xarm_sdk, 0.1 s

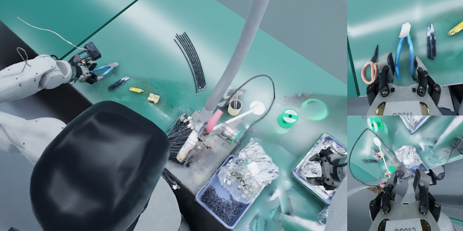R 438 -303 273, 14 29 -95, -66 -69 -31, 44. L 319 521 31, 67 -7 -74, -18 -98 -8, 53. Camera 17 -169 1094, 31 28 -91, 67 -74 0
right.set_servo_cartesian([438.5, -302.9, 273.2, -162.1, 5.2, -42.1])
right.set_gripper_position(295)
left.set_servo_cartesian([318.9, 521.0, 30.8, -173.8, -42.1, -14.8])
left.set_gripper_position(355)

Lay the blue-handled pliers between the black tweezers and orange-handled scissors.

right.set_gripper_position(303)
left.set_servo_cartesian([319.1, 521.7, 24.1, -173.9, -41.9, -14.6])
left.set_gripper_position(314)
